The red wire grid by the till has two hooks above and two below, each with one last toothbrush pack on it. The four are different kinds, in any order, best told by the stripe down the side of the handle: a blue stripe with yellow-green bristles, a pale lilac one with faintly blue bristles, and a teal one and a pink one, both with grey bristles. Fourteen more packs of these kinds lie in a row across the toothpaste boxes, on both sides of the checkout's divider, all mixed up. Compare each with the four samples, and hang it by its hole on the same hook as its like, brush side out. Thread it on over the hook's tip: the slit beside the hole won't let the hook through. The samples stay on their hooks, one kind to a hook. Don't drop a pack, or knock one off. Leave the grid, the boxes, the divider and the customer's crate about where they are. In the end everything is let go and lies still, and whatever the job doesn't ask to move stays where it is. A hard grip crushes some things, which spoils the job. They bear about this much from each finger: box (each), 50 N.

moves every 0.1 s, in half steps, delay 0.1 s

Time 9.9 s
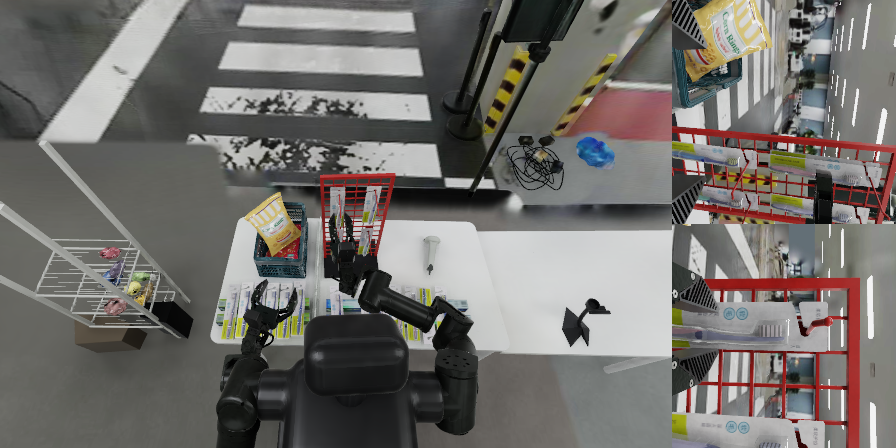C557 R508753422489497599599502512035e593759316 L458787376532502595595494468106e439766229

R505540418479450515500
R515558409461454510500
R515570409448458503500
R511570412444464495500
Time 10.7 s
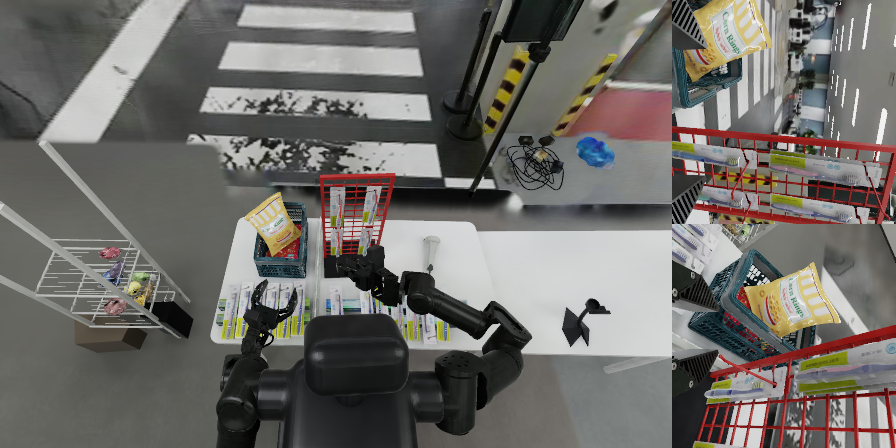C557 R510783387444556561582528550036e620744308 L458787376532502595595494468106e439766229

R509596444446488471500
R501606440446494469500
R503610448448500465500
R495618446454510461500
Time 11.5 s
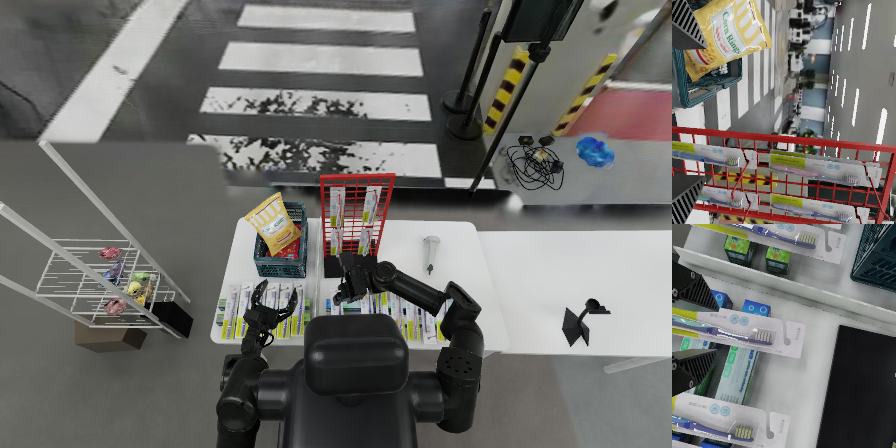C557 R511827366486598510597512520036e593750325 L458787376532502595595494468106e439766229

R488550473497520482500
R496522492499512490500e484500505
R496508492e495492510
hold
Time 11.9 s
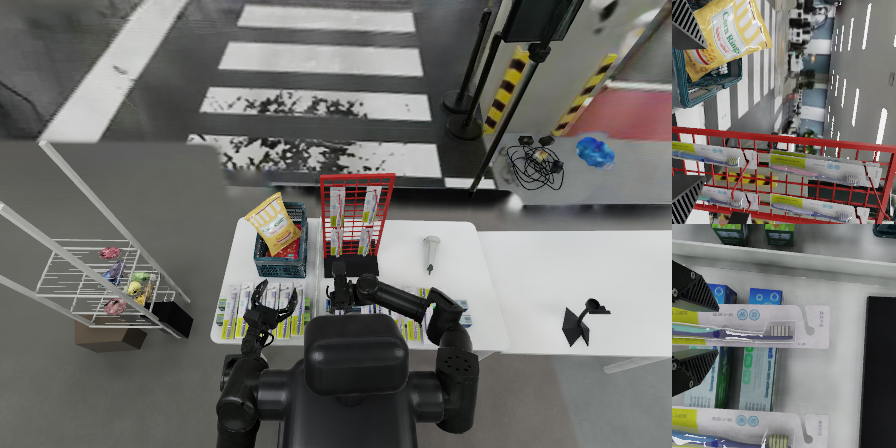C557 R509836361499600508600501508036e585755324 L458787376532502595595494468106e439766229

hold
hold
hold
R500516500
R500530502
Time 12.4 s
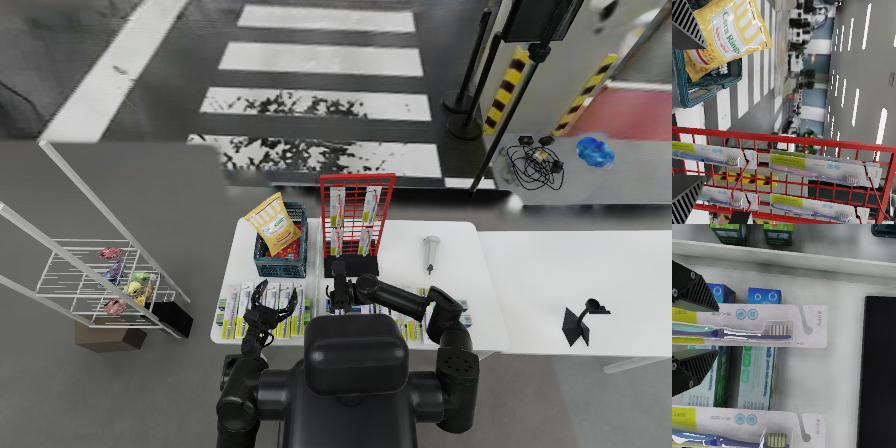C557 R509836362499600508600500507036e584754324 L458787376532502595595494468106e439766229

R500536500
R498534498e496494508
R498528496e495490510
R502522502
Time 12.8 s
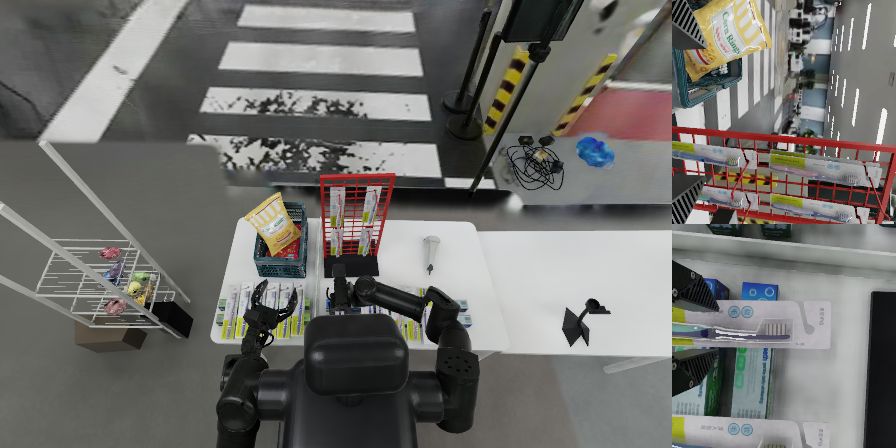C557 R509842362499600508600500507036e583754325 L458787376532502595595494468106e439766229

R500514502500498500494
R498510500500498500494
R498504500502500500488
R496502500500500500488
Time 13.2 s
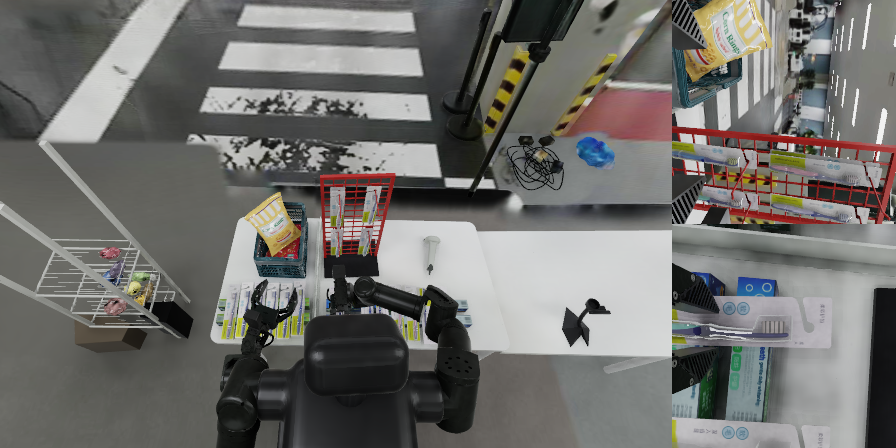C557 R509845362499600509600500507031e583754326 L458787376532502595595494468106e439766229

R496500496500500500488e500492508
R498498498500500500488
R500480500500498500488
R500466502500500500489
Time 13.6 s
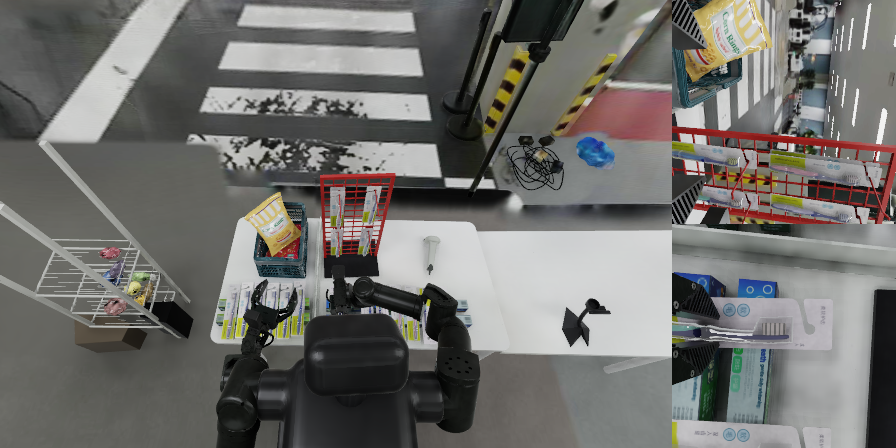C557 R509845362499600508600500507021e583753326 L458787376532502595595494468106e439766229

R498452502500500502494
R496444502500500502494
R498464504502500500494e511480513
R496486504502500500504e503484510
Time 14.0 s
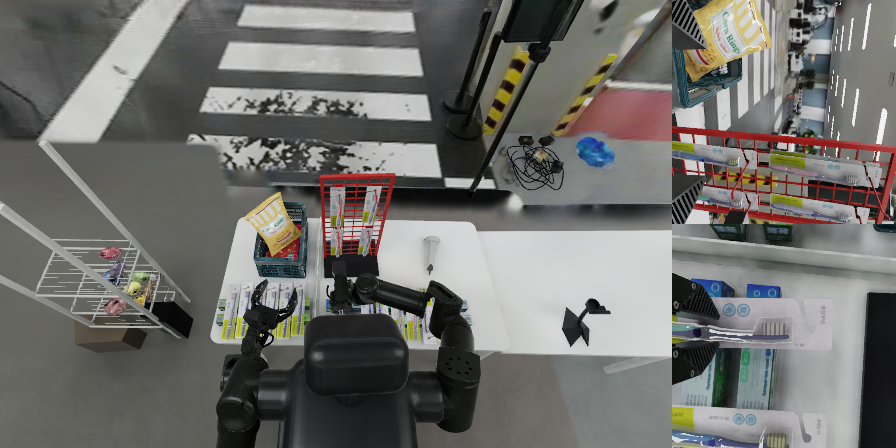C557 R509836362499600508600500507021e585751327 L458787376532502595595494468106e439766229

hold
hold
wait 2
R502488502508500502500
R506474504516500503500
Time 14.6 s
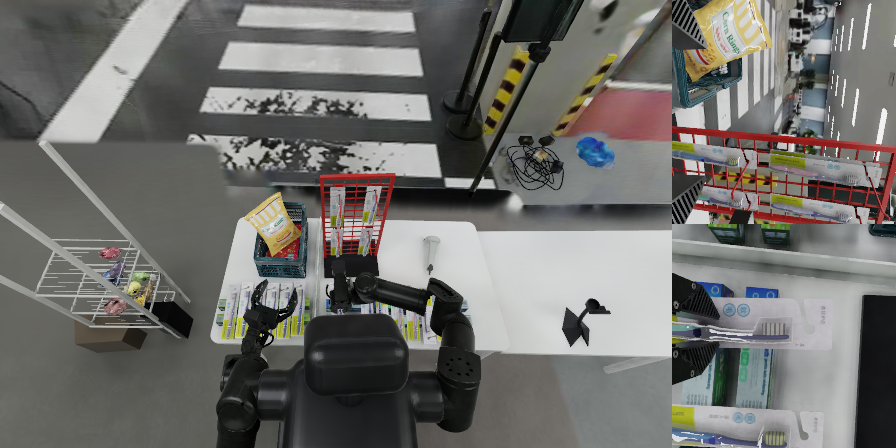C557 R509835362499600510600500507021e587749328 L458787376532502595595494468106e439766229

R526456507536500502500
R541442512554500503500e582494467
R558440507562500506500e595494451
R568440510566498504500
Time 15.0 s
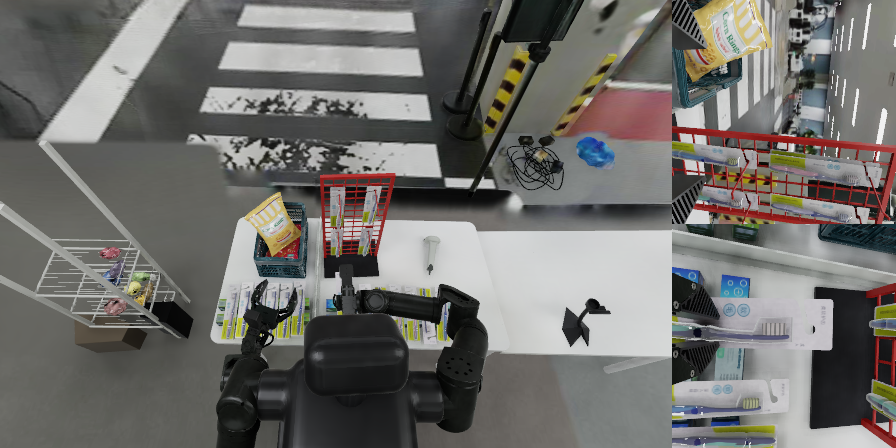C557 R516825368498591541600500506021e599748323 L458787376532502595595494468106e439766229

R577448514564500504500
R579456519562500504500
R582470533550502503500
R584482543536502502500e552494439
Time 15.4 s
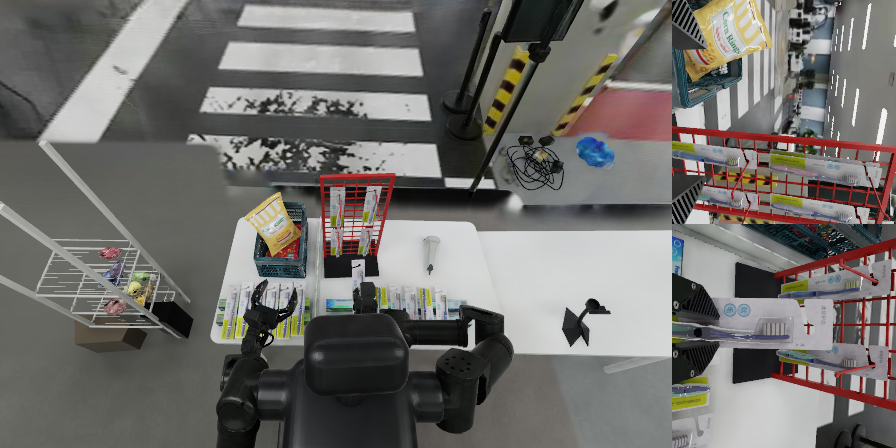C557 R531812375496561579600500505021e615748311 L458787376532502595595494468106e439766229

R559494545518502499500e530496464
R536510536
R509504521
R506502508
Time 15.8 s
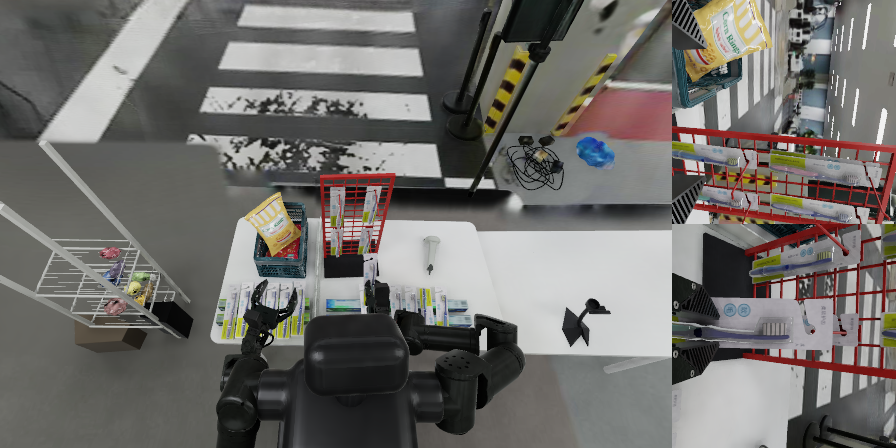C557 R541811383496552585600500505021e621747304 L458787376532502595595494468106e439766229

hold
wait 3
R500504508
R499508516
R497508518
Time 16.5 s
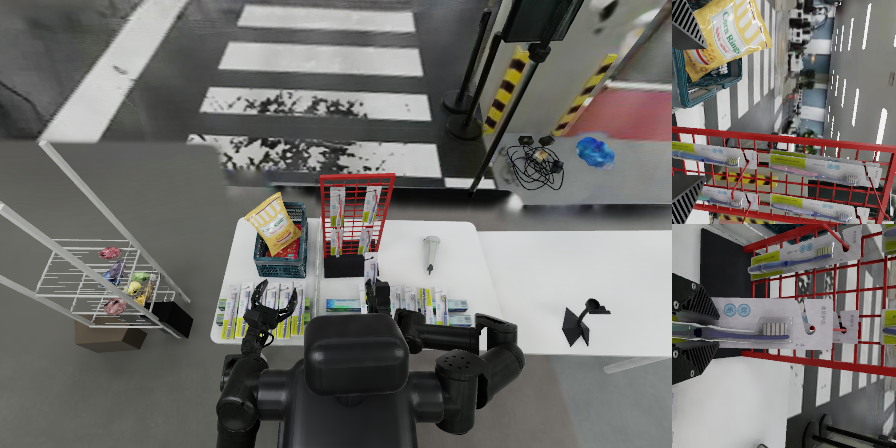C557 R541812384496552585600500505021e620747305 L458787376532502595595494468106e439766229

R497506518
R497508518
R499508518
R497508522
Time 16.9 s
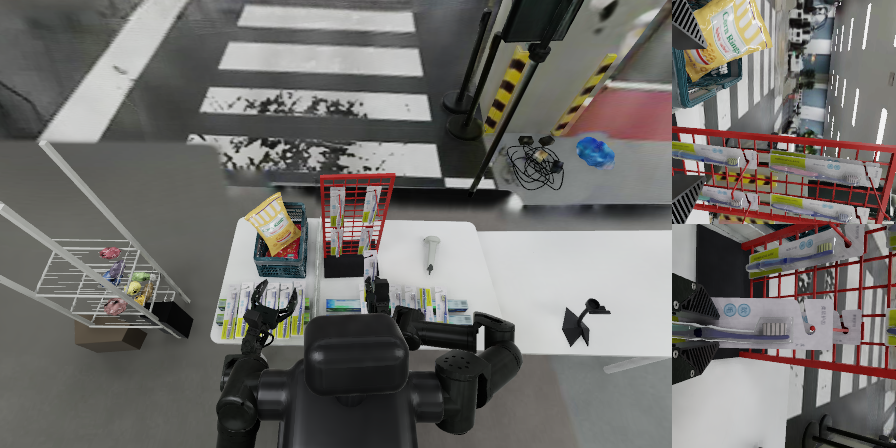C557 R541814387496552585600500505021e619748306 L458787376532502595595494468106e439766229

R497508526
R496504534
R498500540
R499502552506500500500
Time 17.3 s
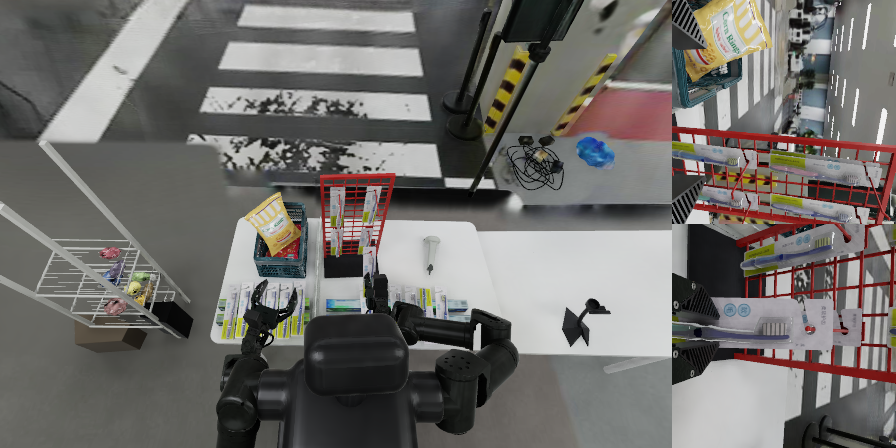C557 R540815393496552585600500505021e617748308 L458787376532502595595494468106e439766229

R498504562510500501500
R498510572522502501500
R497512580532502502500e448548497
R498524574534500502500e434560490
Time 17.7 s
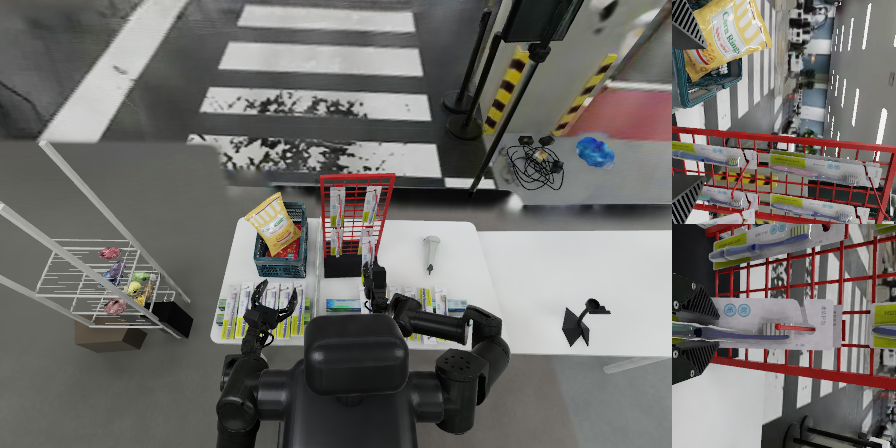C557 R540816407495541591600500505021e610752310 L458787376532502595595494468106e439766229

R502524574536502502500
R505522560538504500500
R503520546538502500500
R504516532532502502500
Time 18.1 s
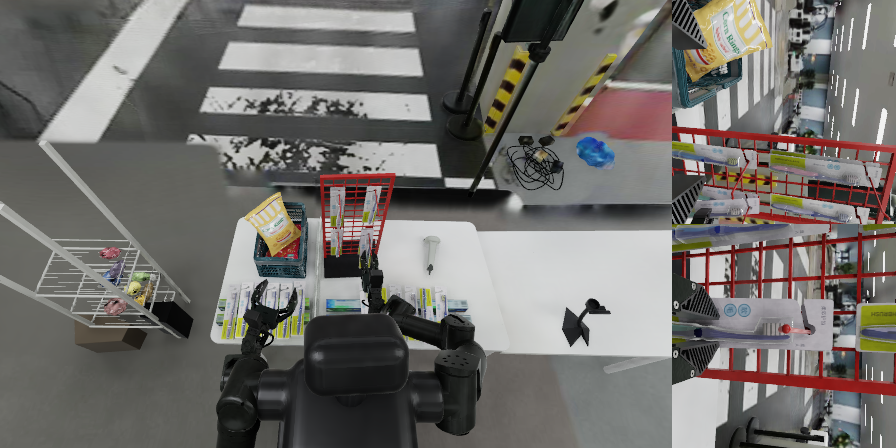C557 R538818421494514599600501506021e594763309 L458787376532502595595494468106e439766229

R508514527528504500500
R507512512516502499500
R508512500504504498500e452508495
R508506498
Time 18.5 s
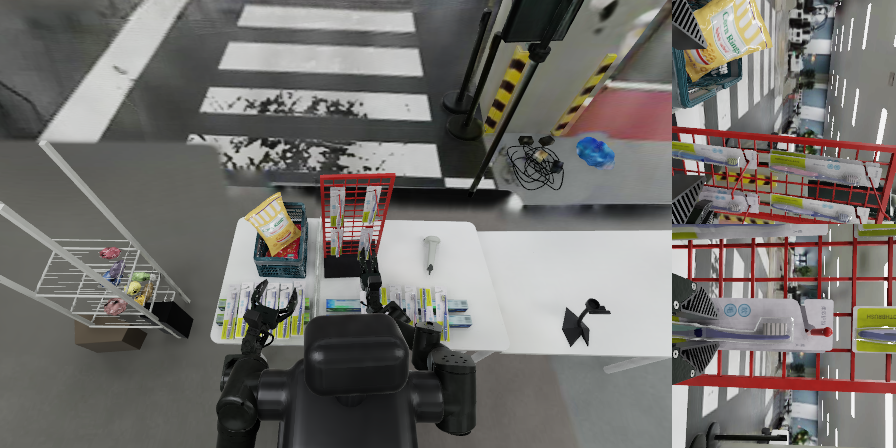C557 R538820425495498600600500505021e573769308 L458787376532502595595494468106e439766229

hold
hold
hold
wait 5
R500500500500500500516
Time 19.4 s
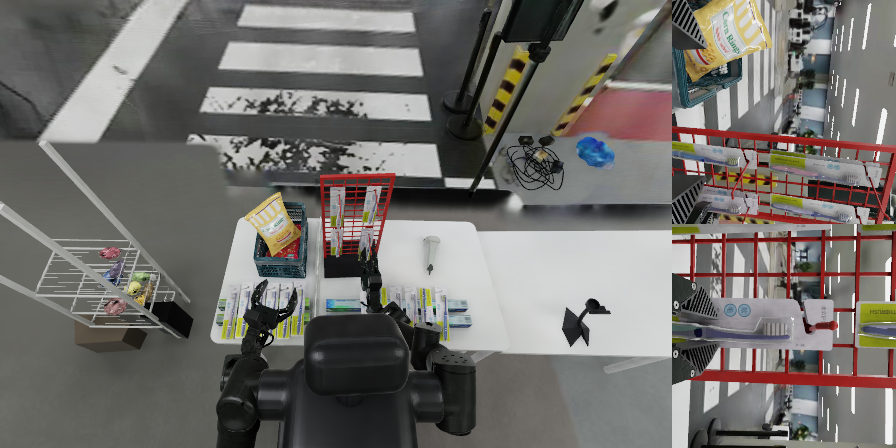C557 R539820425496498600600500504021e572769308 L458787376532502595595494468106e439766229

R500500500500500500516
R500500494498500500514
R501500488496500500506
R502500472490498499500
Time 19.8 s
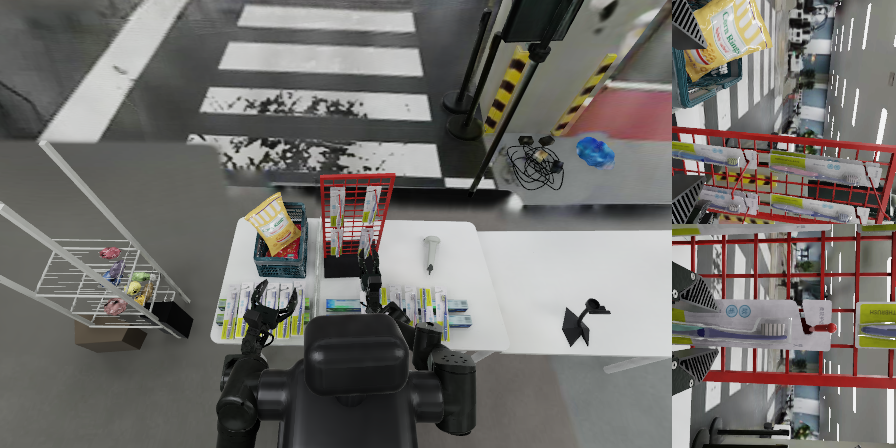C557 R539820424496499600600501504035e576769308 L458787376532502595595494468106e439766229

R500500460486498499500
R497500442474496499500
R494502428466496500500
R495500412454496499500
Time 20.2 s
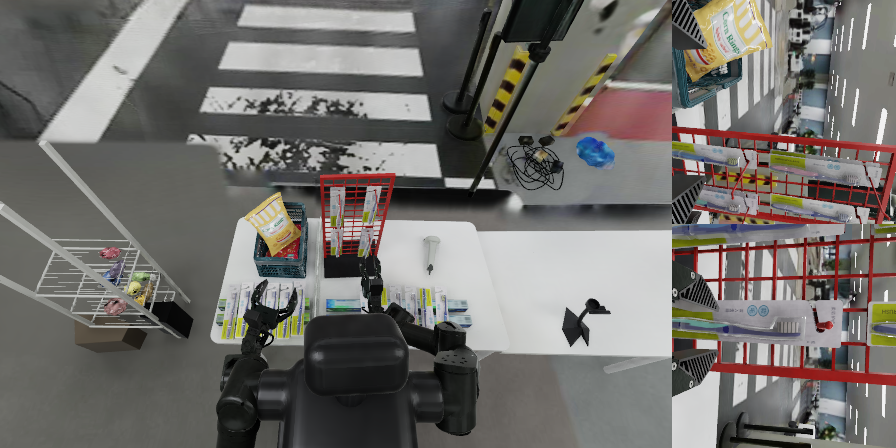C557 R540822415497515599600499503036e594765306 L458787376532502595595494468106e439766229

R492504399444498499500
R490498397440496501500e581446491
R490500401436496500500e558452497
R497502408436498498500
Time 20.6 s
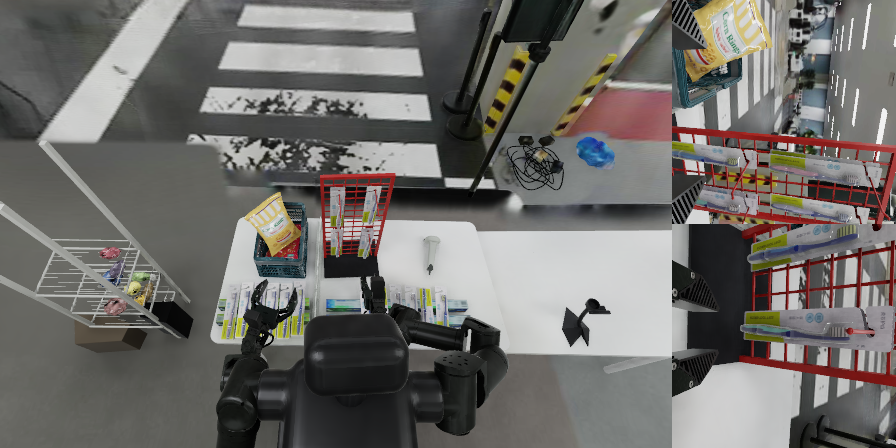C557 R540827393497555583600500504036e612755305 L458787376532502595595494468106e439766229

R497500418436498498500
R498508424434500498500
R500508432436500496500
R501516444440500497500
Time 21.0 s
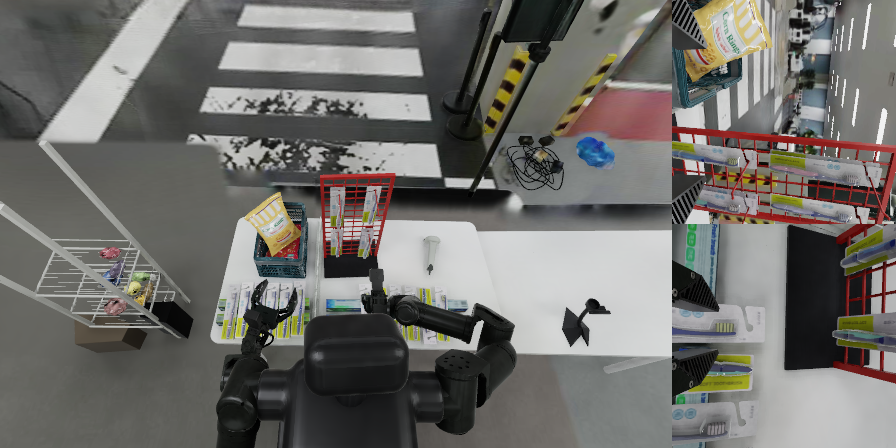C557 R540831373498589545600500505036e615748310 L458787376532502595595494468106e439766229

R503522456444500497500
R505522480460500498500
R506518498476500499500
R506510502490502497500
